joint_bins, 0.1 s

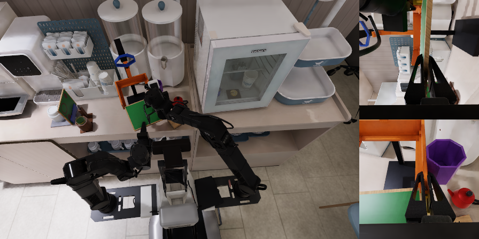R joints 52 129 -113 11 -33 14, 424 65 210, 89 26 -37, 28 -96 0, 6. L joints -66 99 -21 -78 65 90, 265 110 188, 100 -2 -2, -2 1 -100, 6. Camera -162 -17 917, 51 -4 -86, -10 -100 -2

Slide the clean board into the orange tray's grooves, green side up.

128 128 128 128 128 128 0 129 129 130 124 126 127 0
